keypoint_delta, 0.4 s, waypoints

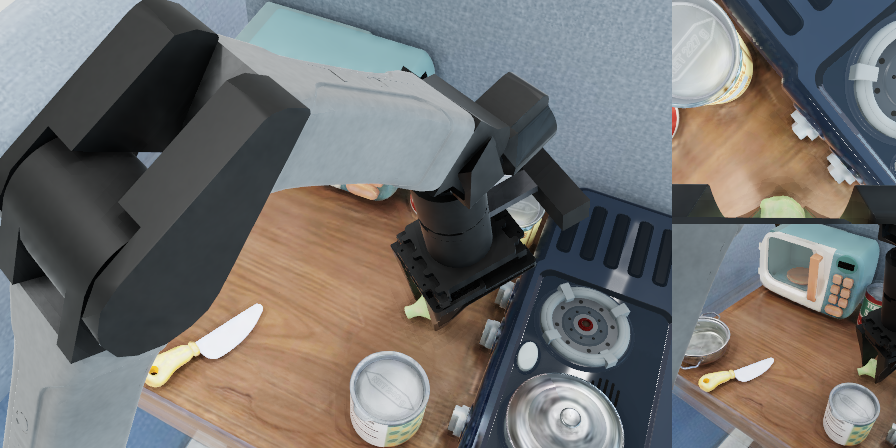R 89 599 341, 25 97 8, 42 -3 -91, 34. Camera 623, 0 81 59, 100 0 0

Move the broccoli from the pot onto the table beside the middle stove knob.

R499506501495500501493502510
